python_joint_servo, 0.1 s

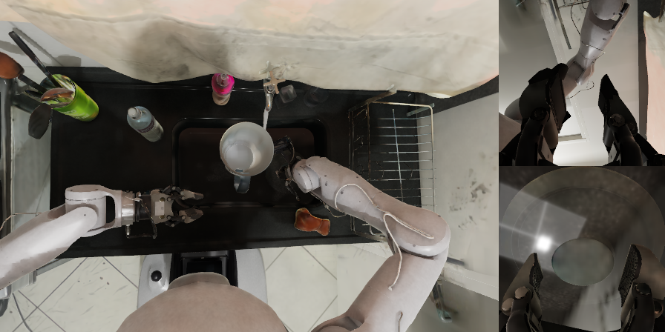R joints 0 -42 -44 -86 10 14 29, 384 -298 39, 14 6 -99, 42 -91 1, 79. L joints 55 -28 -31 -121 -121 33 -8, 273 15 341, 3 -97 -24, 98 -2 20, 28. Camera 306 -8 1079, 8 -14 -99, -1 -99 14
right.servo_j([0.005, -0.741, -0.774, -1.509, 0.169, 0.252, 0.511])
right.gripper.move(0.079)
left.servo_j([0.954, -0.494, -0.546, -2.112, -2.113, 0.575, -0.135])
left.gripper.move(0.028)

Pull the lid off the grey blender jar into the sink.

right.servo_j([0.034, -0.723, -0.776, -1.541, 0.165, 0.260, 0.531])
right.gripper.move(0.080)
left.gripper.move(0.029)
